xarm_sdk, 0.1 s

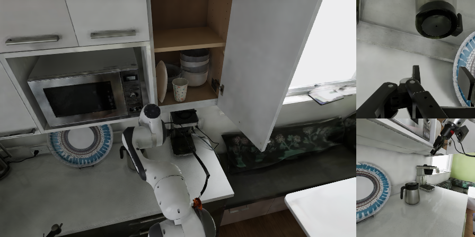R 552 94 439, 56 13 -82, -31 95 -6, 45. Camera -340 73 1254, 75 -14 -64, -19 -98 0
arm.set_servo_cartesian([552.4, 94.4, 438.5, -176.1, 35.2, -159.8])
arm.set_gripper_position(437)

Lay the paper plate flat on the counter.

arm.set_servo_cartesian([524.2, 45.6, 503.6, -179.6, 42.2, -159.5])
arm.set_gripper_position(431)
